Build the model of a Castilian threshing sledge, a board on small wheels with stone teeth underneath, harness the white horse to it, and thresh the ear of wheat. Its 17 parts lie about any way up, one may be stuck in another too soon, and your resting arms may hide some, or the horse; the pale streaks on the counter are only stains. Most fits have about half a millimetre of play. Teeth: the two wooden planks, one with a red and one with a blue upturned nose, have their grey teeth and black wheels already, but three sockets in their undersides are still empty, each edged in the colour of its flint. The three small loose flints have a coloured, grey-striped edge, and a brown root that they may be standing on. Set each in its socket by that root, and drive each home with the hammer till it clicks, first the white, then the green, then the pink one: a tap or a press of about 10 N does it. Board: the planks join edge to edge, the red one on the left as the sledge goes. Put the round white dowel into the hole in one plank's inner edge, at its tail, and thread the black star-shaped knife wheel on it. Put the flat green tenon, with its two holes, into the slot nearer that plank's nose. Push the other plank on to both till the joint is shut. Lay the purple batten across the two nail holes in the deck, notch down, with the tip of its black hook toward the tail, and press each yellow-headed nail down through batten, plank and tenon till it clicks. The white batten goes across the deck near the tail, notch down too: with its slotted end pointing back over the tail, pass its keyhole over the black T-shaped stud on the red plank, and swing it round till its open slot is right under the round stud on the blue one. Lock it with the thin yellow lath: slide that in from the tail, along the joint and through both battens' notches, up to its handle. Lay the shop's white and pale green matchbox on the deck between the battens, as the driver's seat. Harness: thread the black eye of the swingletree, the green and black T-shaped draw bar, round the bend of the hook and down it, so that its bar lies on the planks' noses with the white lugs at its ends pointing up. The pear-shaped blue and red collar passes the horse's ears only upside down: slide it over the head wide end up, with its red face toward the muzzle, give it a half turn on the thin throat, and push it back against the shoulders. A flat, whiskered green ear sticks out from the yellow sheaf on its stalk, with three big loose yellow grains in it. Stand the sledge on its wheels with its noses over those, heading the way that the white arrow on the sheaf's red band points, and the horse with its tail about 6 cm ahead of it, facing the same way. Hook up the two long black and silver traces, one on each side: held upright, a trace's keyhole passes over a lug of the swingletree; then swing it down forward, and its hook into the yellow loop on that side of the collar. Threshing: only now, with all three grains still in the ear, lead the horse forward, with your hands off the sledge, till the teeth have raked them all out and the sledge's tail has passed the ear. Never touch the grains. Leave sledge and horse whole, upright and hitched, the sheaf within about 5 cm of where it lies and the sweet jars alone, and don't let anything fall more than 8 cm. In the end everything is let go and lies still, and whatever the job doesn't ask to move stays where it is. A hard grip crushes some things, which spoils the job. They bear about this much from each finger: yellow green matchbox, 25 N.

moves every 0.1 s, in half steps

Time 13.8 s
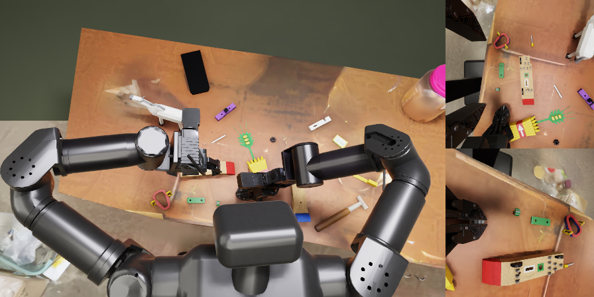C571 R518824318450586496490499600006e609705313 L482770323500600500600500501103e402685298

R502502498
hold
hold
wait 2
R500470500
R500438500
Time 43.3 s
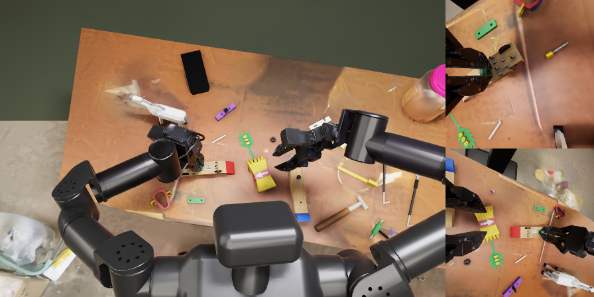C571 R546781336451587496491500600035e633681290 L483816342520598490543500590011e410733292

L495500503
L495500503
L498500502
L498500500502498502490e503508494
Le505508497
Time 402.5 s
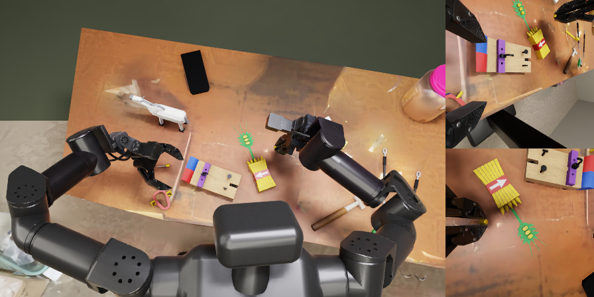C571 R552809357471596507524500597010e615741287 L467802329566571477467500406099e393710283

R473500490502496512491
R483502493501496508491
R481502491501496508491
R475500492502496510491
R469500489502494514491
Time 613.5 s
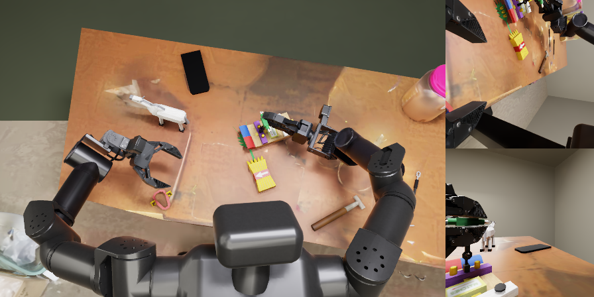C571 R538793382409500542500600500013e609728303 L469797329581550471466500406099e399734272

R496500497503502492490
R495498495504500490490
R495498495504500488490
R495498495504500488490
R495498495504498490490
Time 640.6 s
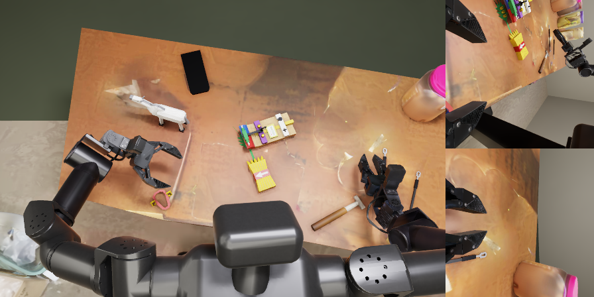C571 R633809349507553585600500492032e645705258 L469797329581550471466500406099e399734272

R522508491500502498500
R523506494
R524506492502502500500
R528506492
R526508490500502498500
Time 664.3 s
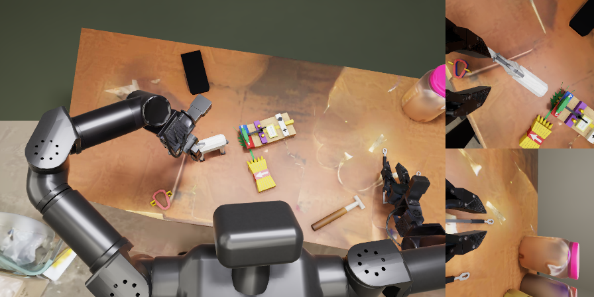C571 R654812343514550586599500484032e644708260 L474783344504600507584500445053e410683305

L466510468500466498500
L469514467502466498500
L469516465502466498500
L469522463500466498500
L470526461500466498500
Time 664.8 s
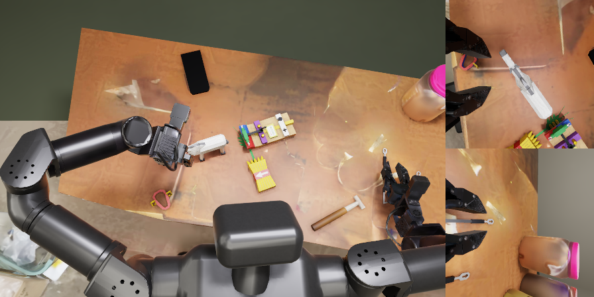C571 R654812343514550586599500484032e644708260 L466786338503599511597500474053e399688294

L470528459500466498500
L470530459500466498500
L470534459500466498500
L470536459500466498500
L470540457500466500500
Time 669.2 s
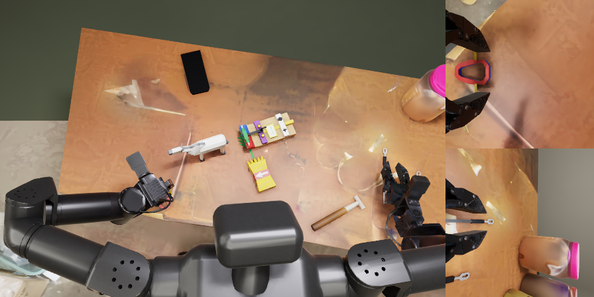C571 R654812343514550586599500484032e644708260 L446823320491598516585499553073e390708279

L500514500
L500514500
L500514498
L498514498
L498514498
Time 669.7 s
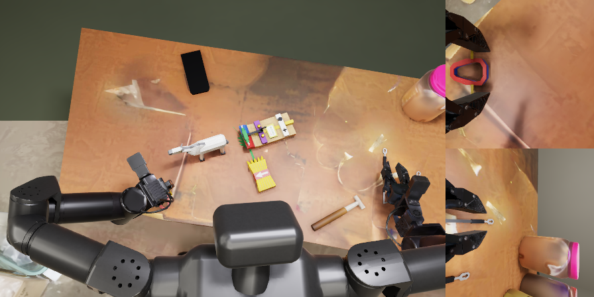C571 R654812343514550586599500484032e644708260 L445826320491598516585499553073e391709280

L500508498500500500460
L500502498500500500460
L500500500500500500460
L502500500500500500460
L502500500500500500460
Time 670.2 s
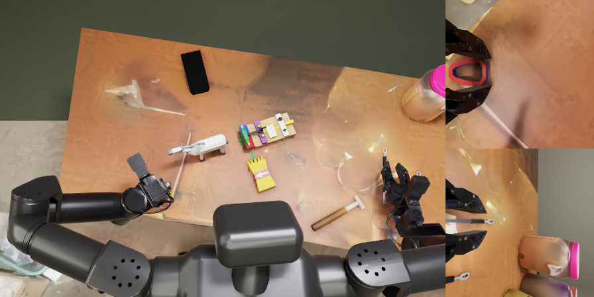C571 R654812343514550586599500484032e644708260 L445826320491598516585499553049e391709280

L500500500500500500460
hold
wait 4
L500470500
L500438500
L501420506
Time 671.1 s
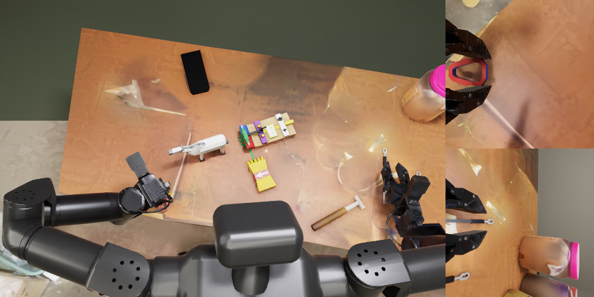C571 R654812343514550586599500484032e644708260 L445820318491598515585500553049e390707277

L502416512
L502448510
L502478512
L499494504
L502496502
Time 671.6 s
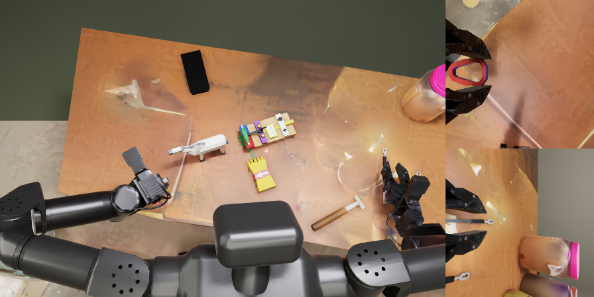C571 R654812343514550586599500484032e644708260 L445811320491598516585499553049e387704273

L502496502
L502496502
L502496502
L502496502
L502496502
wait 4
L503494509506514503490
L506488515511526506490
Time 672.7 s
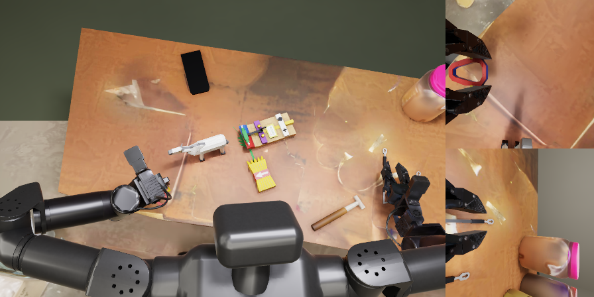C571 R654812343514550586599500484032e644708260 L446810321491598518587499550049e387704272

L506486515513528506490
L506486515513530506490
L508486515513530506490
L507484517514528504490
L507484517514530502490
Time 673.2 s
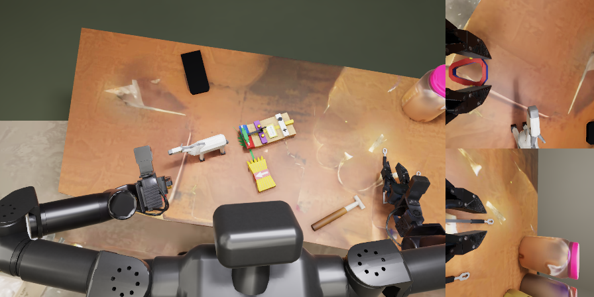C571 R654812343514550586599500484032e644708260 L448806326494594534598499521049e386702269

L505486519514530502490
L505486517514528502490
L505484517514528502490
L505484517514528500490
L505484519514528500490
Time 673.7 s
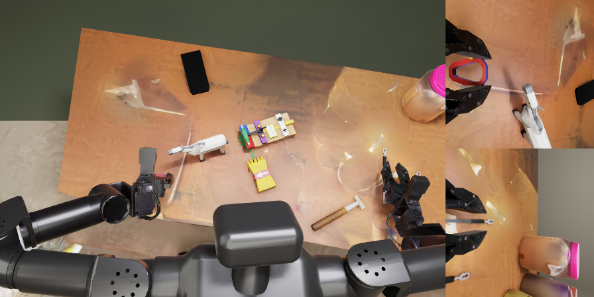C571 R654812343514550586599500484032e644708260 L451802330504588546600499493049e384701262

L505484519514528498490
L505484521516530499490
L501484520514528498490
L501484518515526496490
L501484522515526496490
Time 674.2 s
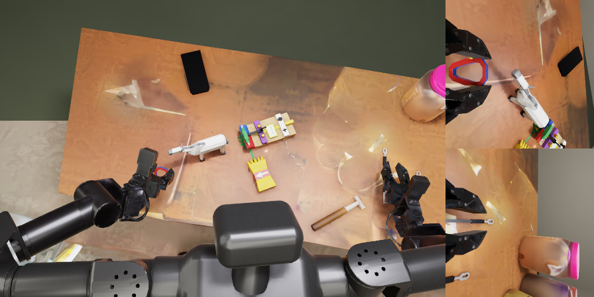C571 R654812343514550586599500484032e644708260 L454798335521581555594499465049e383701253

L501486518513528496490
L501484520513528494490
L499486520513528494490
L499486520513528494490
L501486520513526494490
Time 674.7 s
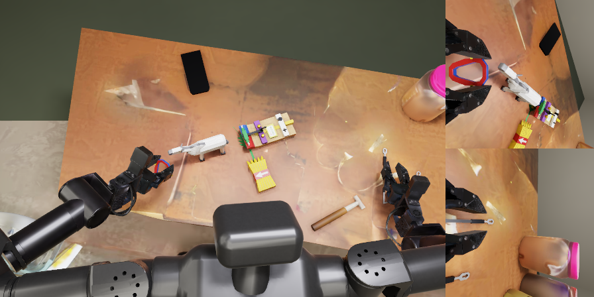C571 R654812343514550586599500484032e644708260 L456794339540573555581499442049e383702247

L501488518511526492490
L501490516509528491490
L500492516509528491490
L503492517509530491490
L504494515507530491490
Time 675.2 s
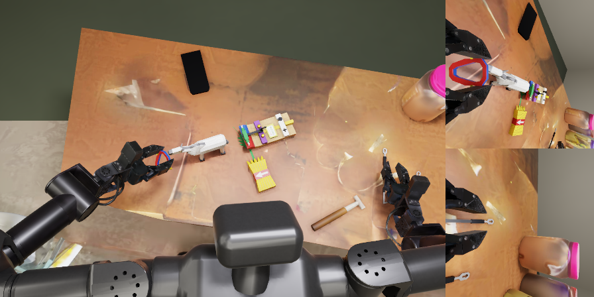C571 R654812343514550586599500484032e644708260 L458788344561562549563500422048e383702249

L504494515507530491490
L504494515506530489490
L506496513506530489490
L506498513505530491490
L506498511504530490490
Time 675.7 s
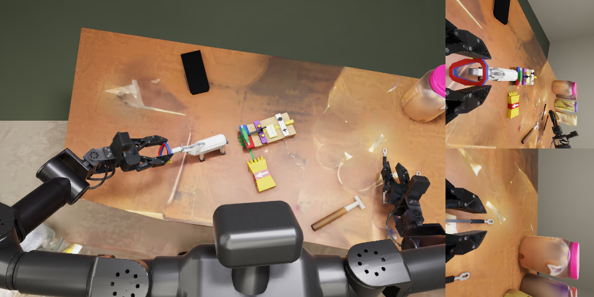C571 R654812343514550586599500484032e644708260 L460783349581550532537501407048e384701263

L503504507501518494490
L500512500
L499510496
L499506496
L501506496
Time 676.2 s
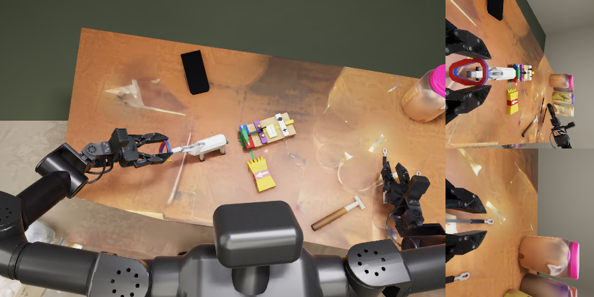C571 R654812343514550586599500484032e644708260 L460784350583548528532501405048e385701268

L501506496
L501506496
L501506496
L501506496
L501504496
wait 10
L510506504
L519512505
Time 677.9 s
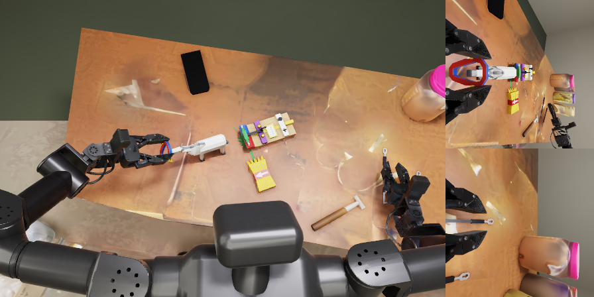C571 R654812343514550586599500484032e644708260 L462785350583549528532500405048e386702269

L526514504
L523514506
L521512507
L519508507
L517506507
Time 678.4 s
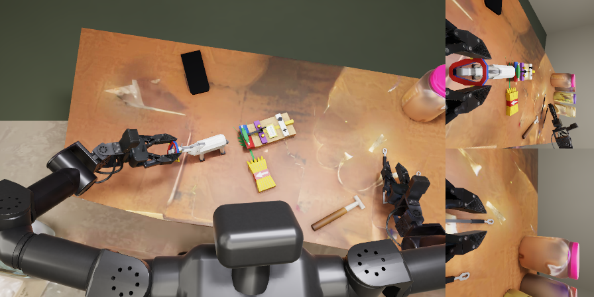C571 R654812343514550586599500484032e644708260 L467788351583549528532500405048e387703273

L517506507
L519506507
L519504509
L517504509
L515506508
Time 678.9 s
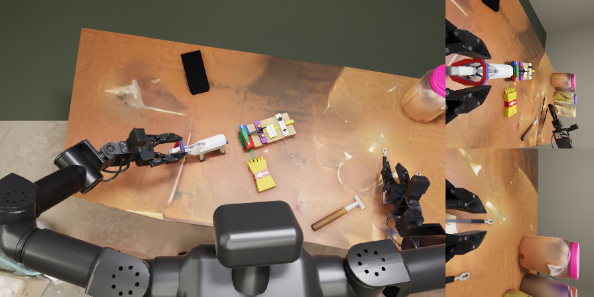C571 R654812343514550586599500484032e644708260 L472789352583549528532500405049e389703277

L515508508
L515506508
L515506508
L513506508
L509504507
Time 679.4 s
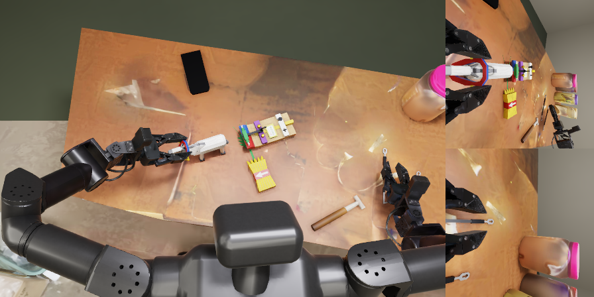C571 R654812343514550586599500484032e644708260 L475792353583549528532500405049e391704280

L507504507
L505504507
L507506505
L507508507
L505504505
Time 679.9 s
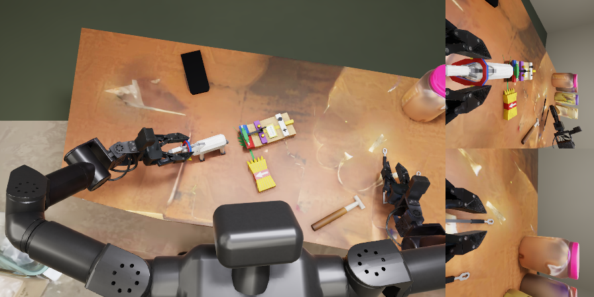C571 R654812343514550586599500484032e644708260 L477793354583549528532500405049e392705282

L501500504
L499498504
L499496504
L499496504
L499496506
L499496506
L499496504
L499498504
L499498504
L499496504
L499496504
L499498504
L499498504
L499496504
L499496504
L499498506
L499496506
L499496504
L501496504
L501496504
L499496504
L499496504
L501496504
L501496504
L499496504
L499496504
L499496504
L501496504
L501496504
L501498504
L503500507500498498490
L504500503514506502490
L505500497527516508490
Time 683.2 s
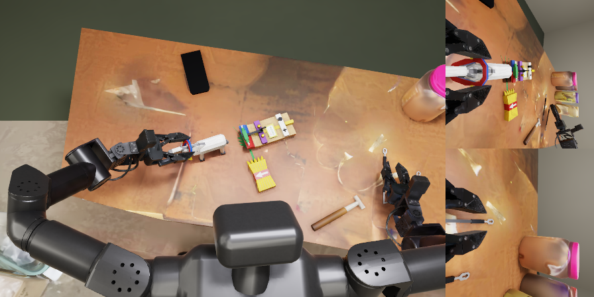C571 R654812343514550586599500484032e644708260 L477793354583548528528507404049e392706283

L503500494531518511490
L503500494531518511490
L501502492531518511490
L501502494533518511490
L501502494531518511490
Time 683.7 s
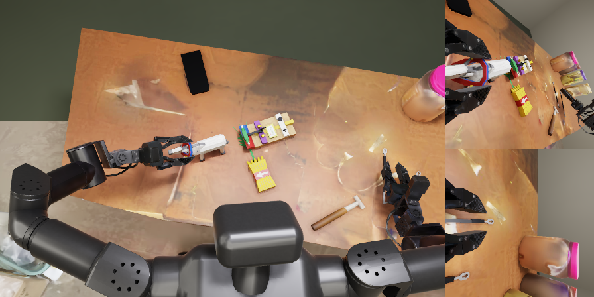C571 R654812343514550586599500484032e644708260 L478794351583548528509537408049e393706284

L503500494531518509490
L501502496531518509490
L499504494531518511490
L499504496531518511490
L500504498531518509490
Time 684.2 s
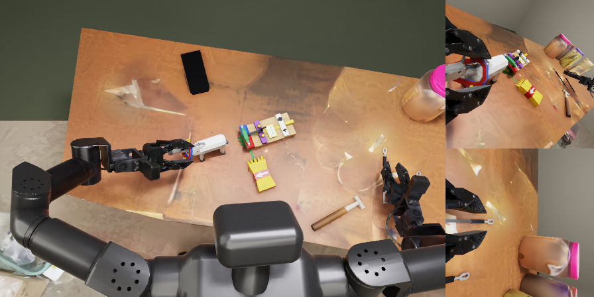C571 R654812343514550586599500484032e644708260 L478795349583548527489562422049e393707285

L498504500533518511490
L498506498531518511490
L498502500531518509490
L498502500533518509490
L498504502533518511490
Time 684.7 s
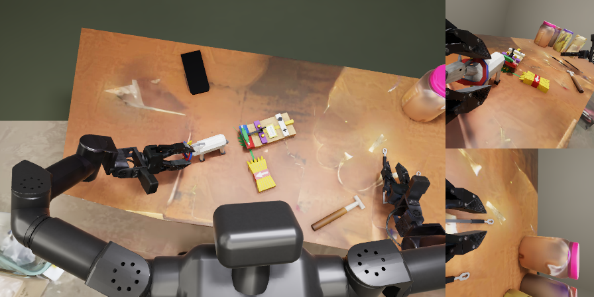C571 R654812343514550586599500484032e644708260 L477798347583549527470580447049e393706285

L498502500531518511490
L498502502531518509490
L498502502533518509490
L496504501533518511490
L496504499531518511490
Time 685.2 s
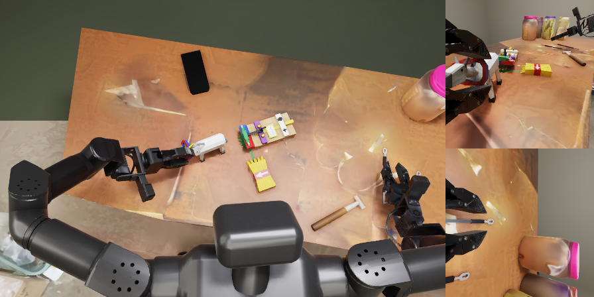C571 R654812343514550586599500484032e644708260 L477799347583549526455587479049e393706284

L496506501531518511490
L493506503531518509490
L493504503531516509490
L493506503531516511490
L495506503531518511490
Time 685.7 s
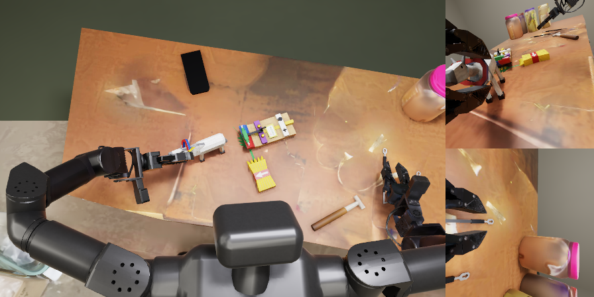C571 R654812343514550586599500484032e644708260 L475802347582550527446583513049e392705283

L495504505531518509490
L495502505531518509490
L493504505531518511490
L495506505531518511490
L495504505531518509490
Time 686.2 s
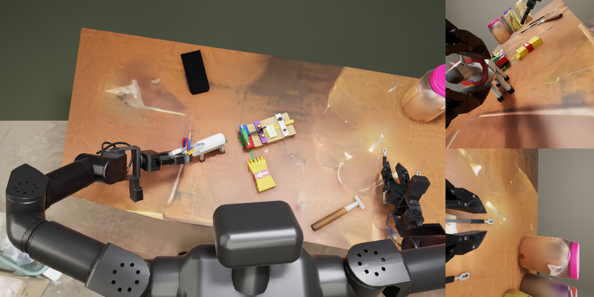C571 R654812343514550586599500484032e644708260 L474803349582550527443569546049e392706283

L495506503531518509490
L494508501529518511490
L494506501529518511490
L495506505531518511490
L493506505531518511490
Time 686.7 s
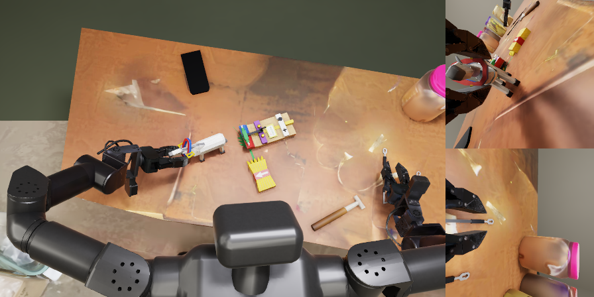C571 R654812343514550586599500484032e644708260 L473804350582550527448546572049e392706282

L493508505531518511490
L493506507531518511490
L495508507529518511490
L495506509531516511490
L495506507531518511490
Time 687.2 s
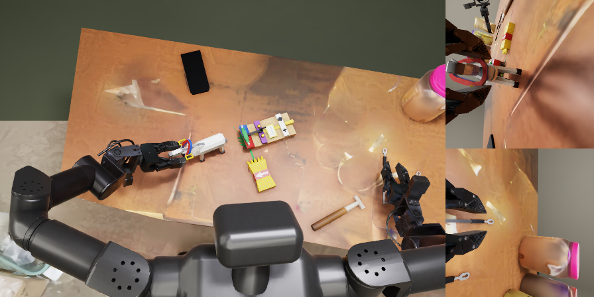C571 R654812343514550586599500484032e644708260 L472804352582550528458520588049e392708283

L495506505529518511490
L495504509531518511490
L505508509517510507490
L515516508
L523516506
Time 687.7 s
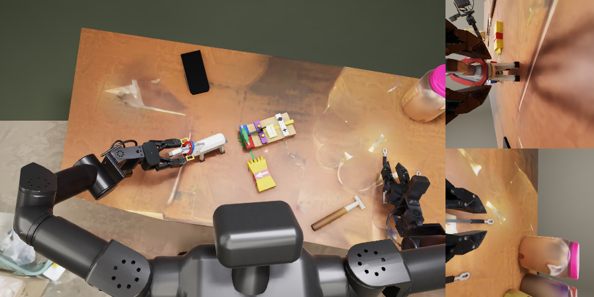C571 R654812343514550586599500484032e644708260 L473806354582550528468500595049e394709286

L521514507
L515508506
L511506506
L511506506
L513506508
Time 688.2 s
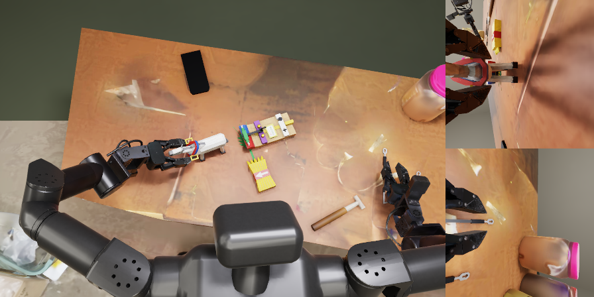C571 R654812343514550586599500484032e644708260 L476808355582551528468500595049e396711288

L513506506
L512508504
L512508504
L508506503
L504504501
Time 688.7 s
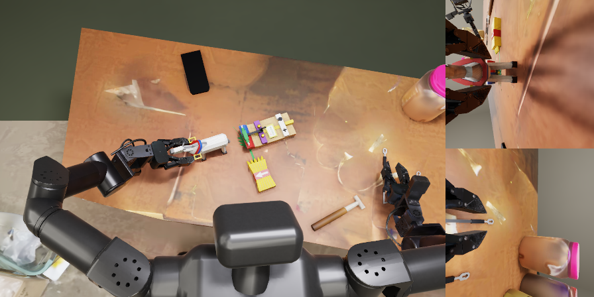C571 R654812343514550586599500484032e644708260 L479809356582550528468500595049e398712290

hold
hold
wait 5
L498502500500500500516
L498502500500500500516
L498502500500500500514
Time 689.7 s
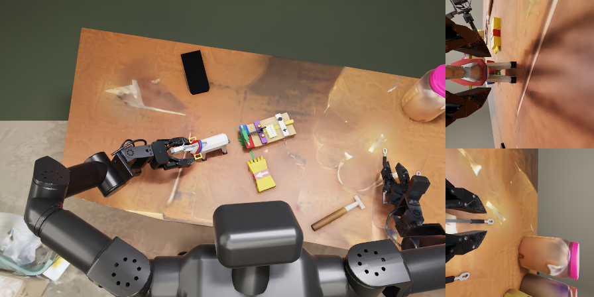C571 R654812343514550586599500484032e644708260 L479810356582550528468500595059e398712290

L500498500500500500507
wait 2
L500496502
L500496502
L484486498
L467476491
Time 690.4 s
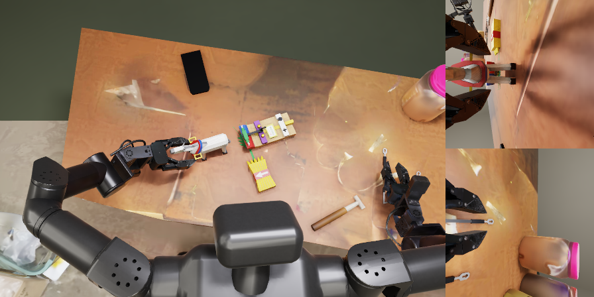C571 R654812343514550586599500484032e644708260 L477809354582550527468501595063e397711289

L455470491
L455468491
L455466493
L455468493
L447464490
